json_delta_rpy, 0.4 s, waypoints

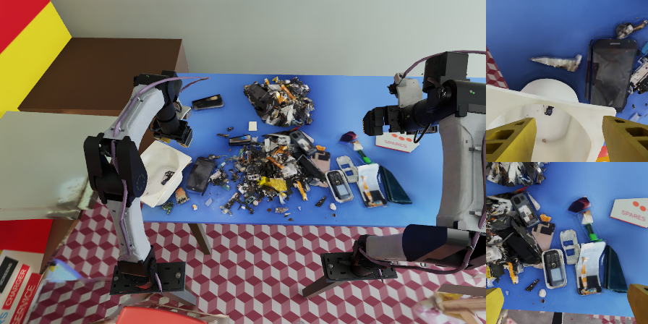R 278 -354 321, 50 0 -87, 1 -100 1, 94. L 386 231 147, 2 0 -100, -32 -95 0, 51. Camera -143 40 857, 53 -3 -85, -5 -100 0

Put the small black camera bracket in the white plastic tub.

{"left": {"position": {"x": 30.2, "y": -97.1, "z": -65.5}, "rotation": {"roll": 0.3, "pitch": 1.7, "yaw": 0.6}, "grip": 0.53}}
